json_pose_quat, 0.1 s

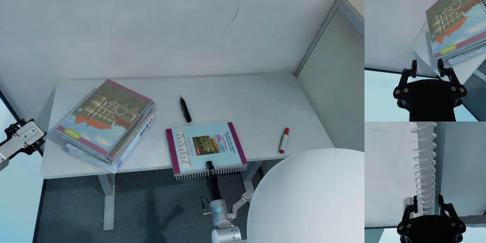R 460 -39 4, 100 5 0, 0 -1 -100, 43. L 473 505 283, 86 -28 -43, -51 -58 -64, 42. Camera 5 199 920, 59 -14 -79, -11 -99 9
{"right": {"position": [0.460, -0.039, 0.004], "rotation": [0.509, -0.514, 0.488, -0.489], "gripper": 0.043}, "left": {"position": [0.473, 0.505, 0.283], "rotation": [0.124, -0.721, 0.441, -0.521], "gripper": 0.042}}

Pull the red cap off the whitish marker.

{"right": {"position": [0.461, -0.040, 0.006], "rotation": [0.511, -0.510, 0.490, -0.489], "gripper": 0.044}, "left": {"rotation": [0.124, -0.721, 0.440, -0.521]}}
